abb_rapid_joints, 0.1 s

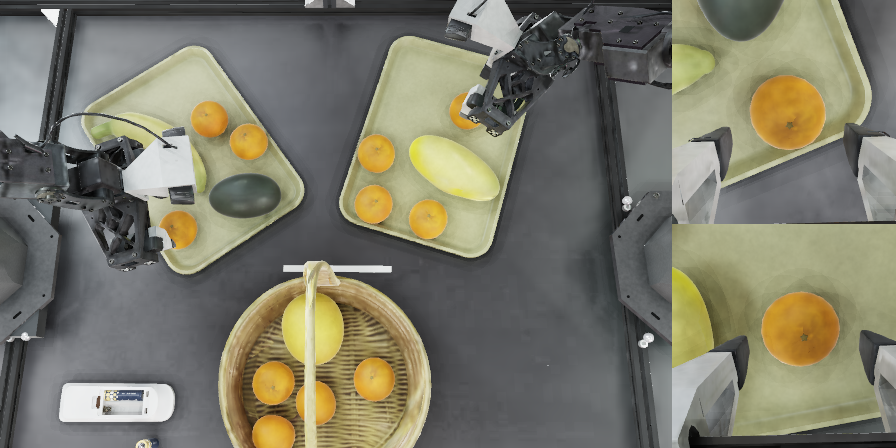R joints -44 1 40 8 30 -21, 232 -193 76, 17 32 -93, 88 -47 0, 62. L joints 13 -17 57 0 36 1, 56 219 76, 5 -24 -97, -98 -21 0, 63. Camera -167 -19 839, 27 2 -96, 0 -100 -2
T_ROB_R: MoveAbsJ [-44.1,0.8,40.4,8.1,30.1,-21.3], vmax, fine, tool0;
T_ROB_R: g_MoveTo 61.5;
T_ROB_L: MoveAbsJ [13.0,-16.8,56.7,-0.2,35.7,1.1], vmax, fine, tool0;
T_ROB_L: g_MoveTo 62.7;

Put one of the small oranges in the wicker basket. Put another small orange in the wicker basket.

T_ROB_R: MoveAbsJ [-44.2,6.5,42.9,10.8,22.0,-24.5], vmax, fine, tool0;
T_ROB_R: g_MoveTo 63.0;
T_ROB_L: MoveAbsJ [12.7,-9.3,59.8,-0.3,24.9,0.9], vmax, fine, tool0;
T_ROB_L: g_MoveTo 63.0;
